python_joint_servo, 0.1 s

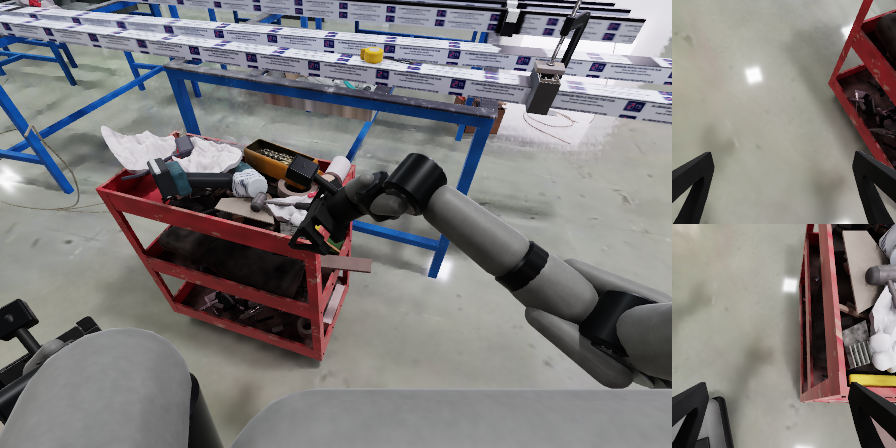R joints -22 18 -42 -116 5 59 -36, 494 121 -28, 21 70 -69, 96 -29 0, 89. L joints 31 -3 54 -134 15 57 -4, 309 530 -147, 51 57 -64, 74 -67 0, 89. Torso joints 555. Base. Camera 62 64 407, 71 0 -70, 0 -100 0
right.servo_j([-0.392, 0.314, -0.739, -2.031, 0.091, 1.027, -0.628])
right.gripper.move(0.089)
left.servo_j([0.542, -0.045, 0.942, -2.334, 0.266, 0.994, -0.063])
left.gripper.move(0.089)
torso.move(0.555)
base.move(0.000, 0.000, 0.000)

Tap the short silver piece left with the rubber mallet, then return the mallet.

base.move(0.009, -0.005, 0.003)
